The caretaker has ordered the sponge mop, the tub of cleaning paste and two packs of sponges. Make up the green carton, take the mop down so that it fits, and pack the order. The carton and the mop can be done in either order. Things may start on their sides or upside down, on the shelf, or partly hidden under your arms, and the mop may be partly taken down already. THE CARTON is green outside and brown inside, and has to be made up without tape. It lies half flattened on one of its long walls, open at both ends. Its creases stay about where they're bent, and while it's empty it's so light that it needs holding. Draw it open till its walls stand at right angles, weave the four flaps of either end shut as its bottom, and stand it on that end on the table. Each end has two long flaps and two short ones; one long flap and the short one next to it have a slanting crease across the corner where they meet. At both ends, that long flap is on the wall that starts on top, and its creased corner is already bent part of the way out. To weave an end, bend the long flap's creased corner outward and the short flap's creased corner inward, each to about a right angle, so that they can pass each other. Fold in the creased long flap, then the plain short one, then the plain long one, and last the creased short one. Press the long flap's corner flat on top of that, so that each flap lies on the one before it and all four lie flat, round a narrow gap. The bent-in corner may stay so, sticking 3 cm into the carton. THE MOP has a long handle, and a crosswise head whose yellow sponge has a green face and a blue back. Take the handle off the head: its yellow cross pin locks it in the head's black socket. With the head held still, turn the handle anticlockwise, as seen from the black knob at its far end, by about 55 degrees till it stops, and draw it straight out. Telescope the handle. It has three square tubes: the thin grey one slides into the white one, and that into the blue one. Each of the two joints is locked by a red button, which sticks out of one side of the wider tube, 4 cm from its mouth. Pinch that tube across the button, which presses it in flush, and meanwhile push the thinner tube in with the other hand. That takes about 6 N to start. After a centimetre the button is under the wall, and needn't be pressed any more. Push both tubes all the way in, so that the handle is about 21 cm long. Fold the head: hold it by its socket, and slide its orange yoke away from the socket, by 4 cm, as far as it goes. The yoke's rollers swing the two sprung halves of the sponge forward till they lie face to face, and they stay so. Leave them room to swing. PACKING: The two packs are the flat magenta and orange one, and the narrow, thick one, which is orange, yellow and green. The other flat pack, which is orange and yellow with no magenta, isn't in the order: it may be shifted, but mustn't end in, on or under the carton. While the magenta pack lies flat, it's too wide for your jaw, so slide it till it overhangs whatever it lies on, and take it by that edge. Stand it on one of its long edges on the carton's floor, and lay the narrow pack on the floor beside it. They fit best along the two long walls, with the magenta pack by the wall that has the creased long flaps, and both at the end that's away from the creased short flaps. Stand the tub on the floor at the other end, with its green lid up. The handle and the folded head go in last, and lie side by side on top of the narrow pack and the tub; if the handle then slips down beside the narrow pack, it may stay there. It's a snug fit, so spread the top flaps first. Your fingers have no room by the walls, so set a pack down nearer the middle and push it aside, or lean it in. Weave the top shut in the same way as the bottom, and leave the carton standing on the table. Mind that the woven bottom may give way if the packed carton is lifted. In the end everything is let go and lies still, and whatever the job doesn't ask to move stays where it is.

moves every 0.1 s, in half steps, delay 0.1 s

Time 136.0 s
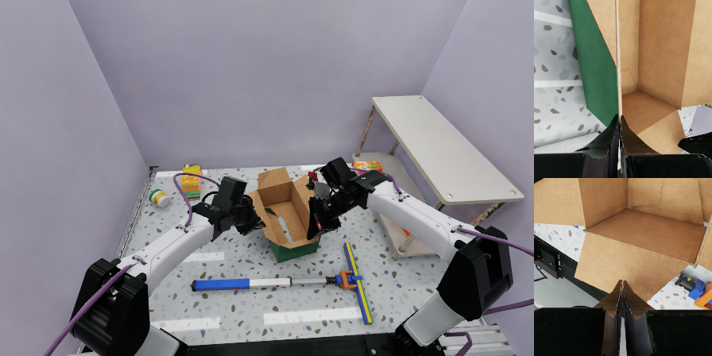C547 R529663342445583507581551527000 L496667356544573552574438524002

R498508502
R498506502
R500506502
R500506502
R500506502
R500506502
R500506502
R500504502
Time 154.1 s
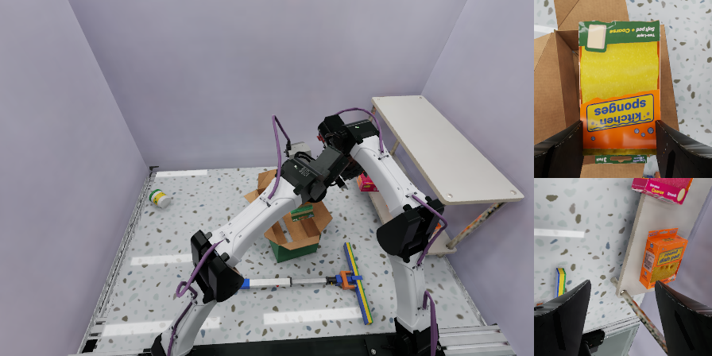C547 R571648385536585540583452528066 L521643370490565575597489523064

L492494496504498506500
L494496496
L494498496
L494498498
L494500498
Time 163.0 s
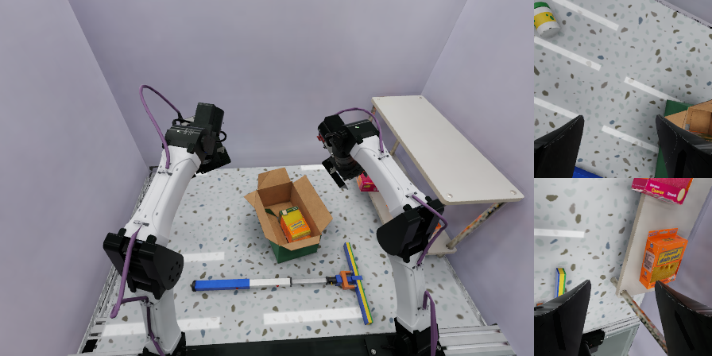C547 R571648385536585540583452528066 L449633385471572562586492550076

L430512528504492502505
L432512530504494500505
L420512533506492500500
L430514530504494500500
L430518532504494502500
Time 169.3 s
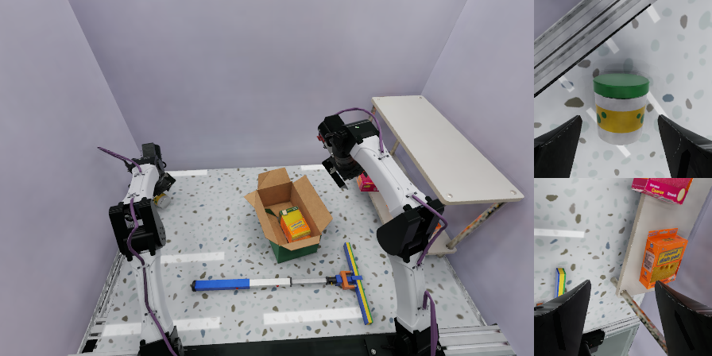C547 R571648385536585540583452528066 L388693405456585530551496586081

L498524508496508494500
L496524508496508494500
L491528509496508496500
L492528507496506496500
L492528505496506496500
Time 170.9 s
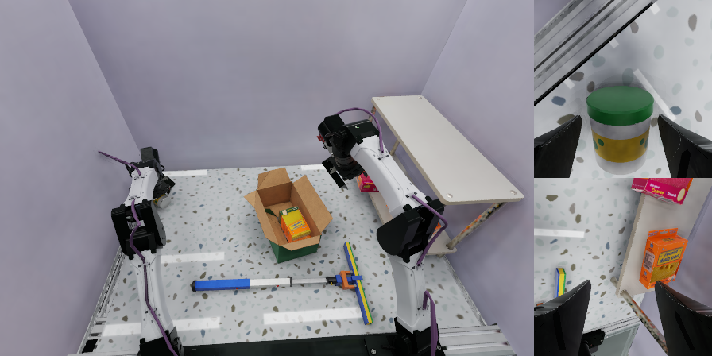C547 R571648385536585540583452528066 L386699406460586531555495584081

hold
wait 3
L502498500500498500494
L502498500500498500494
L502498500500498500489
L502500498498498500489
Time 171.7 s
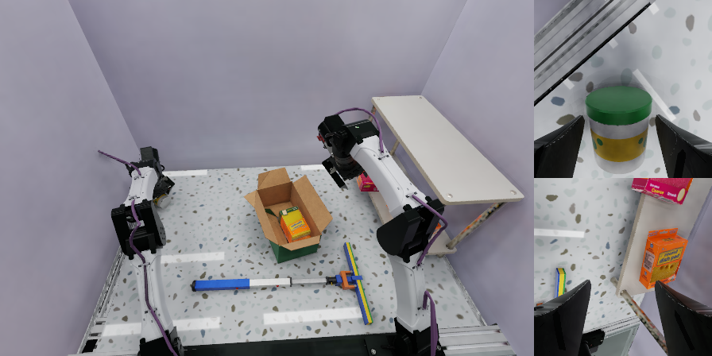C547 R571648385536585540583452528066 L386698407460586532555495583074

L502502496498498500489
L502504496498500500489
L502506494498500500489
L502506494498500500489
L502506494498500500489
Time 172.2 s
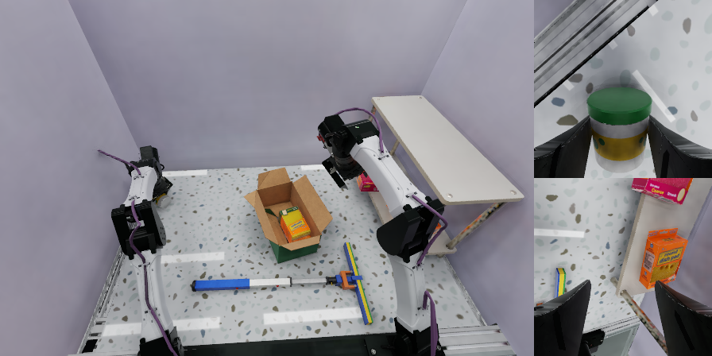C547 R571648385536585540583452528066 L386697407460586532555495583056

L502508494498500500489
L502506494498500500494
L502506494498500500494
L512484497504504504494
L524462499509508509504
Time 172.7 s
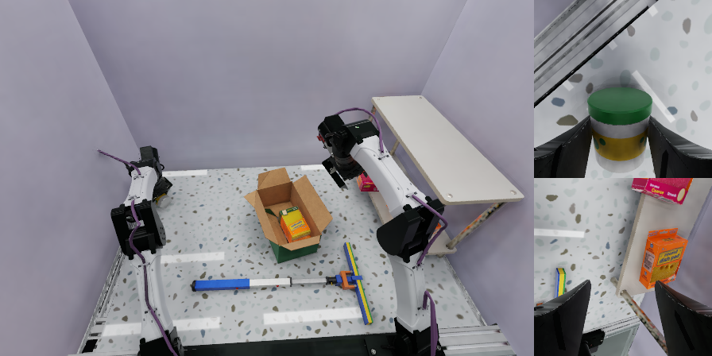C547 R571648385536585540583452528066 L386697407460586532555494583056

L528456504519516517500
L532450508527524524500
L531446520536530528500
L526440536544534531500
L519436549550534533500
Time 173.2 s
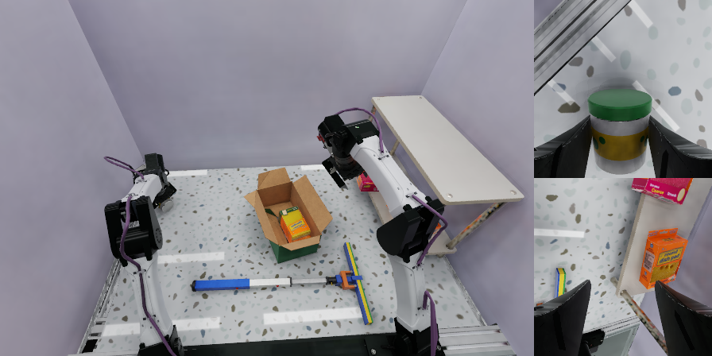C547 R571648385536585540583452528066 L391697403455578544563492577056

L516432557552536533500
L520432559554536533500
L526430562556538534500
L530428562558538534500
L536422564558540534500
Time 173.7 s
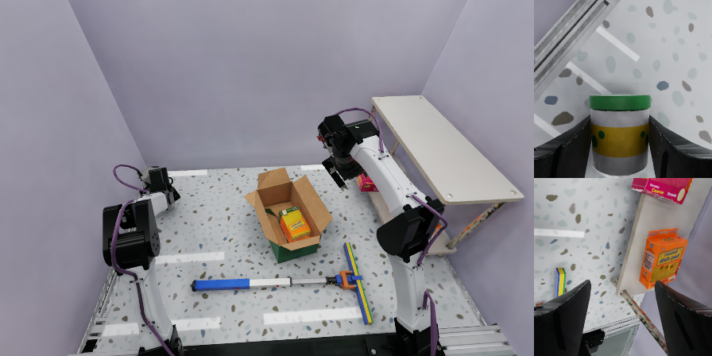C547 R571648385536585540583452528066 L392697404451558565575490565056

L542422565558542532500
L548422567560544532500
L554422567562546532500
L556424568564546532500
L556428568564546534500
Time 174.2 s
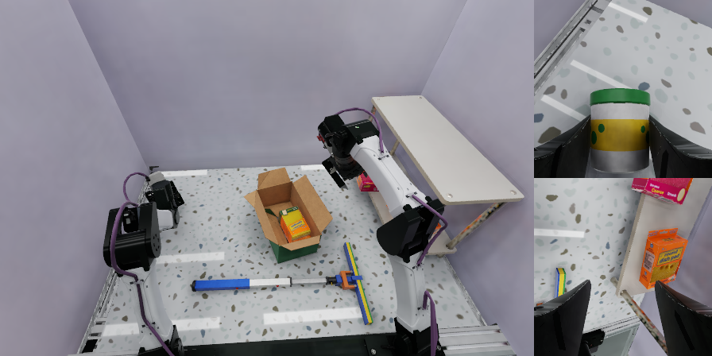C547 R571648385536585540583452528066 L396696406456538581586491551056

L554430563564546534500
L555432558564544534500
L555432552560542532500
L551432543552536527500
L544436535543530521500
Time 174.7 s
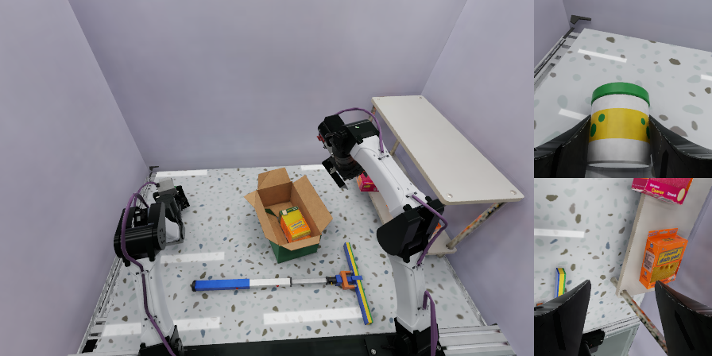C547 R571648385536585540583452528066 L402696412469510595595495531056

L536444528533522516500
L530446526527518512500
L527452524525516512500
L525458524523514509500
L525460524521514509500
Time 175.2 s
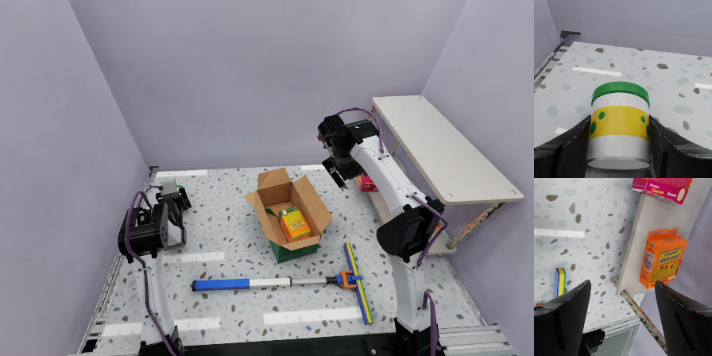C547 R571648385536585540583452528066 L403696413473504596596497527056

L523460523520514507500
L523460523518514507500
L523460523518514507500
L523460523518512507500
L523460523518512507500
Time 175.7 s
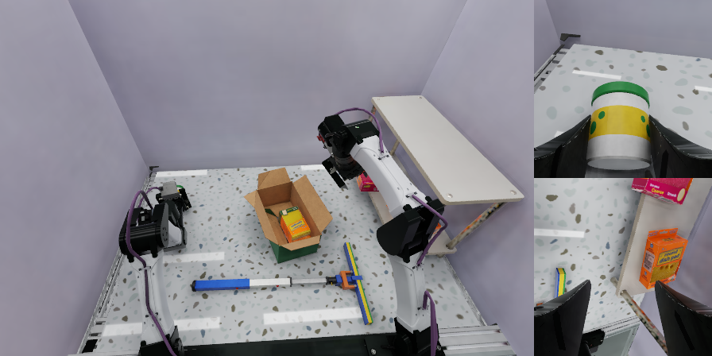C547 R571648385536585540583452528066 L404696413474502596596497526056

L521460523516512507500
L517462521514510505500
L511462517514506505500
L501462512512500503500
L490462507512496503500
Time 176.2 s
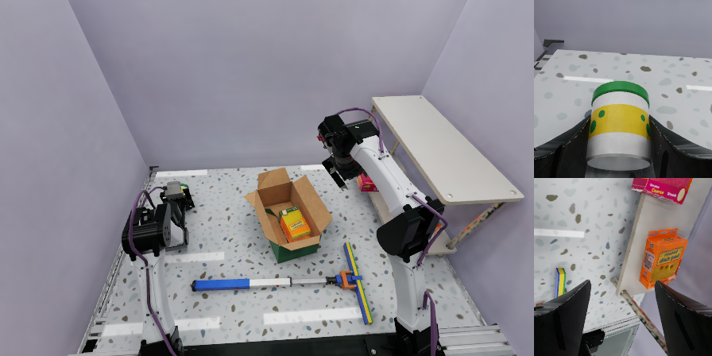C547 R571648385536585540583452528066 L408696415481500598598498519056

L484462505512494503500
L482464503512494503500
L484468503510494503500
L488472501510494503500
L488476499506496502500
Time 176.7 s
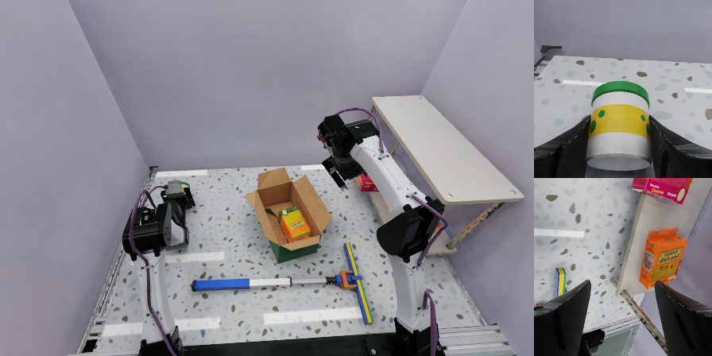C547 R571648385536585540583452528066 L409694416482498598598498518056

L490482499504496500500
L492488500
L492490500
L494490500
L496490500
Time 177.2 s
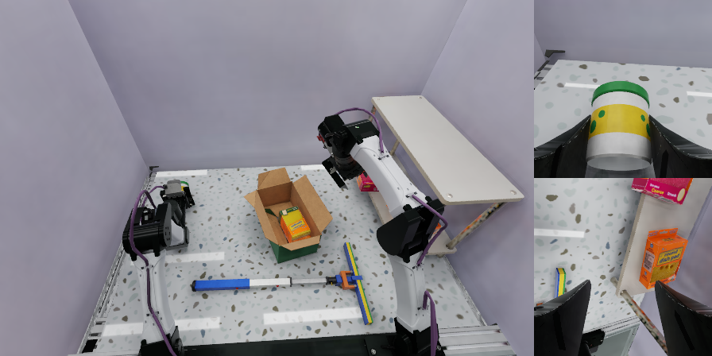C547 R571648385536585540583452528066 L408693416480496598598498520056

L496490500
L496490500
L498490500
L498490500
L500490500
L502492500
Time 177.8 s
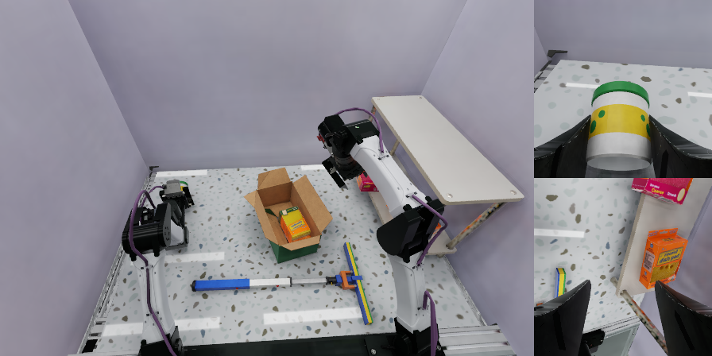C547 R571648385536585540583452528066 L407692416480495598598498520056

hold
L502504500
L502510498
L502512498
L502510498
L508500472488500497500
L513490445478500497500
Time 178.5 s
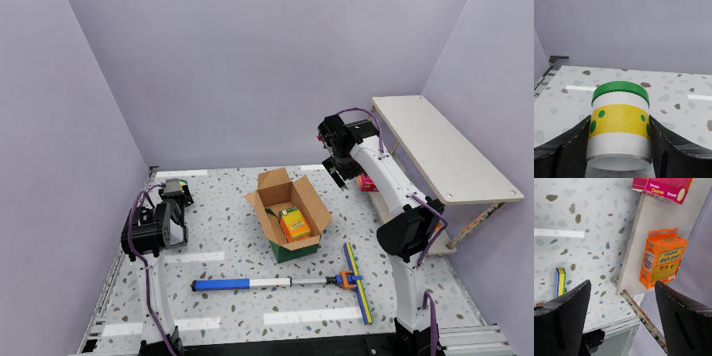C547 R571648385536585540583452528066 L407690416480494598598498520056

L517480423470500494500
L519484413472500494500
L520502411474500494500
L522536403470500494500
L517564423470500494500
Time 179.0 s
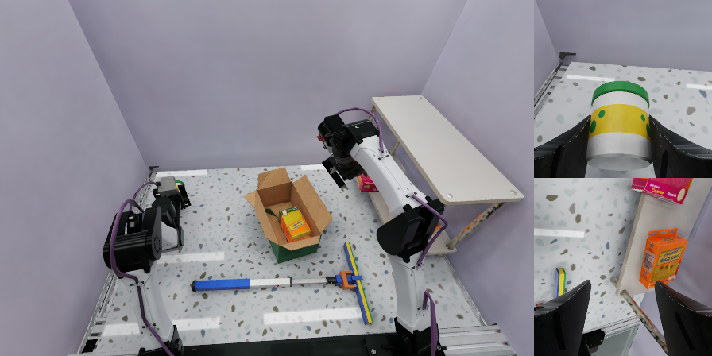C547 R571648385536585540583452528066 L410680404480502598598498520056

L517570421468500494500
L517558417470500494500
L520548403470500494500
L515534423478500495500
L512534435482500497500
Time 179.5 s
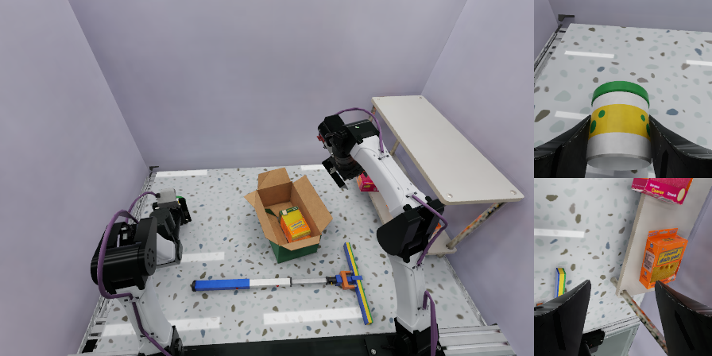C547 R571648385536585540583452528066 L413685388480517597598498521056

L512544441480500497500
L512558437476500495500
L510556440476500495500
L509548450480500497500
L507546456482500497500
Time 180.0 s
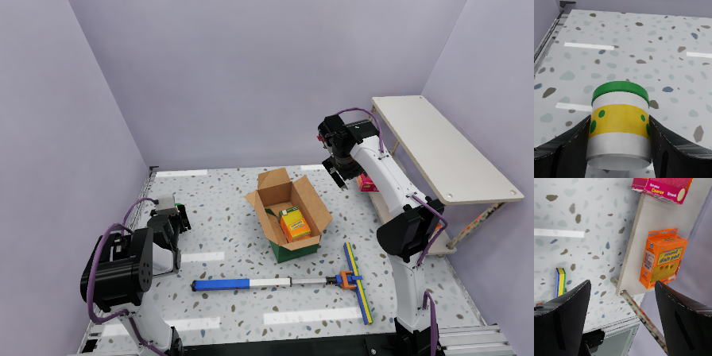C547 R571648385536585540583452528066 L415685380480522596598498521056

L506546462484500497500
L506552468484500497500
L504556474484500497500
L503560476486500497500
L503562478486500497500
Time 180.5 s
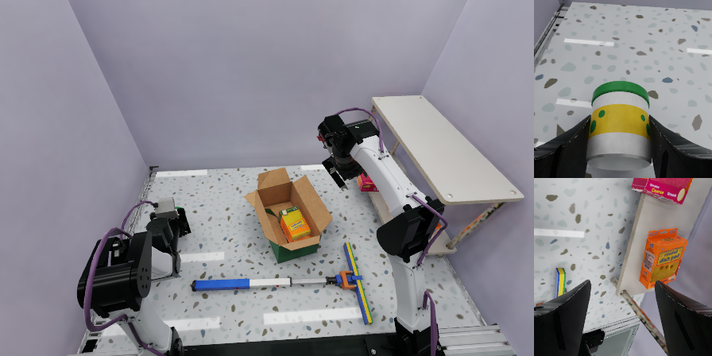C547 R571648385536585540583452528066 L415686377480523595598498521056

L503562478486500497500
L503560480486500497500
L503556482488500497500
L503554482488500497500
L503554482488500497500
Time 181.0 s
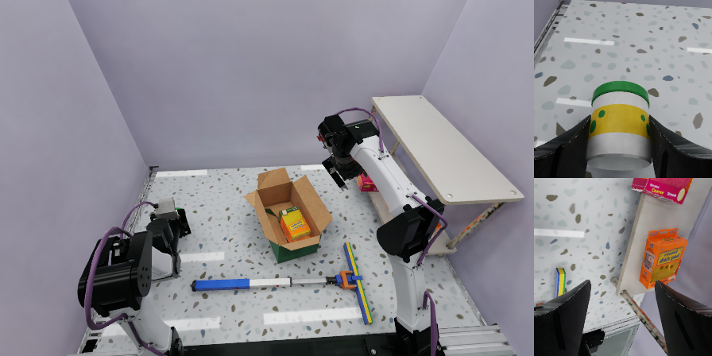C547 R571648385536585540583452528066 L415687377480523595598498521056

L503556480486500497500
L503552482486500497500
L503536486490500497500
L500514496
hold
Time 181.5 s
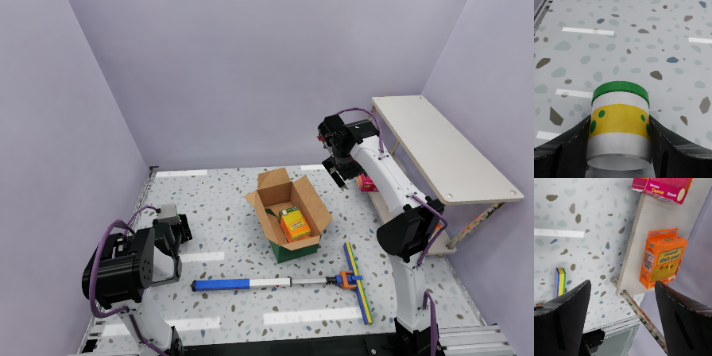C547 R571648385536585540583452528066 L416694374480529594598498521056

hold
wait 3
L506494494502516500500
L511490485504532500500
L517486477504546500500
L528482472504554502500
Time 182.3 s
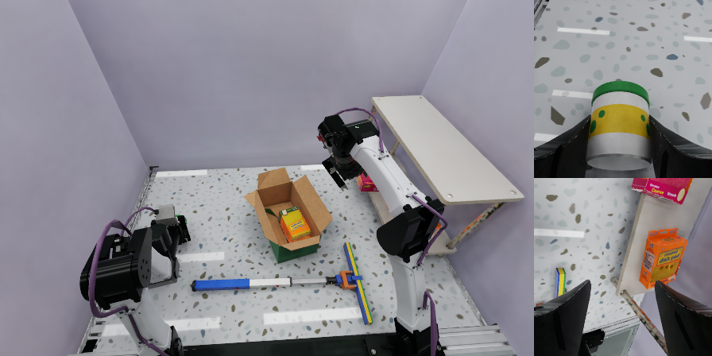C547 R571648385536585540583452528066 L414695372486530594599497515056

L542476477508562502500
L550470477508568502500
L552476473508570500500
L552482469506570500500
L552486469504572500500
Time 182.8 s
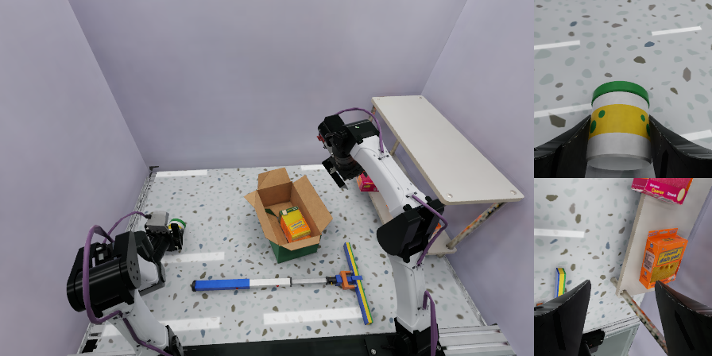C547 R571648385536585540583452528066 L415693369511526596599497489056

L554490471502572498500
L550490475504574498500
L548490475504572496500
L548498469502572496500
L551508461499570492500
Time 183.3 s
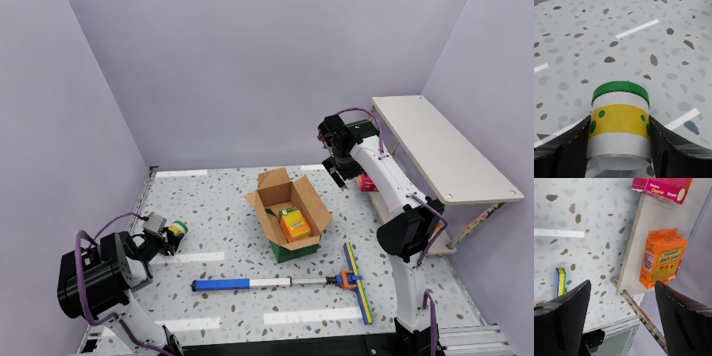C547 R571648385536585540583452528066 L418691366541523588590503457056

L550514463493556488500
L551518459491550483500
L553520455489548481500
L549520459489540479500
L544518463489530477500
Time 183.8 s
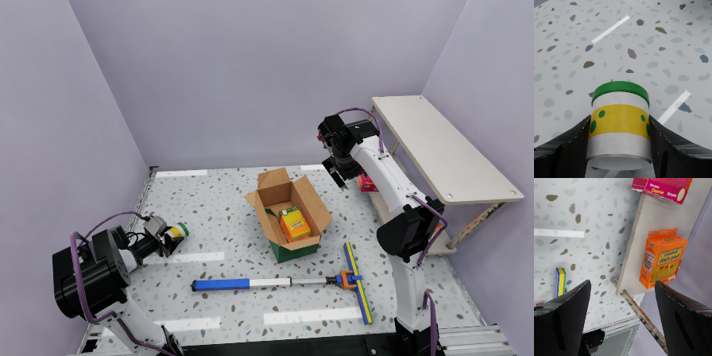C547 R571648385536585540583452528066 L420692364560525576577509436056

L544516463490522475500
L546510465490518473500
L542500471492516473500
L540496472490514471500
L540496472490514471500
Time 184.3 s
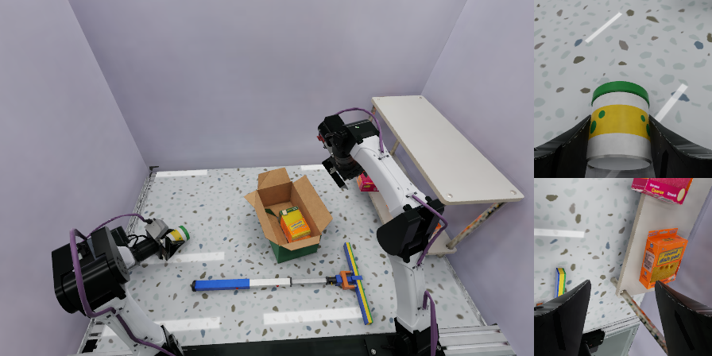C547 R571648385536585540583452528066 L420695363563527573573511433056

L540496472490514471500
L540496472490514471500
L538496474490512473500
L534496476490510475500
L527494480489508479500
